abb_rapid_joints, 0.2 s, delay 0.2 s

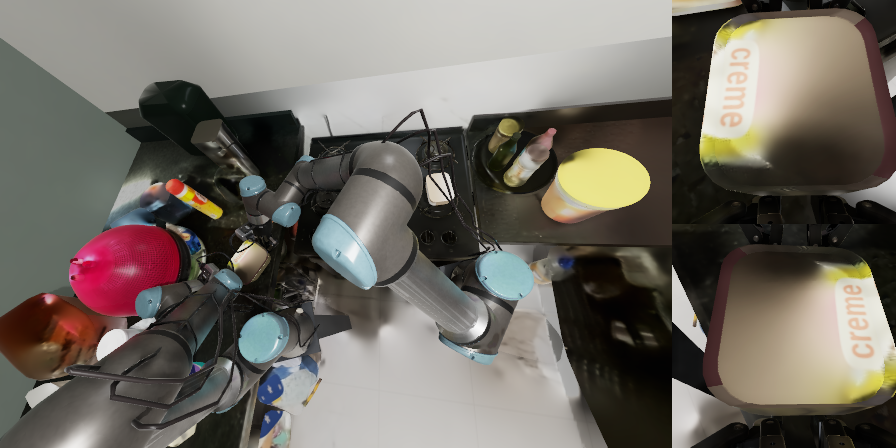R joints 134 -50 88 -130 -63 95, 318 359 127, -29 34 -89, 77 64 0, 27. L joints 121 -97 154 -151 -112 -100, 219 478 131, 24 -29 -93, -76 -64 0, 27. Camera -28 -22 954, 40 10 -91, -23 -95 -20
T_ROB_R: MoveAbsJ [134.4,-49.8,87.7,-129.9,-63.2,94.7], vmax, fine, tool0;
T_ROB_R: g_MoveTo 26.7;
T_ROB_L: MoveAbsJ [121.0,-97.2,154.1,-150.6,-111.6,-99.5], vmax, fine, tool0;
T_ROB_L: g_MoveTo 27.4;

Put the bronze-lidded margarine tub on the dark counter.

T_ROB_R: MoveAbsJ [134.1,-49.8,88.1,-130.1,-62.9,94.3], vmax, fine, tool0;
T_ROB_R: g_MoveTo 27.0;
T_ROB_L: MoveAbsJ [122.1,-96.8,154.0,-150.5,-112.0,-98.4], vmax, fine, tool0;
T_ROB_L: g_MoveTo 27.6;
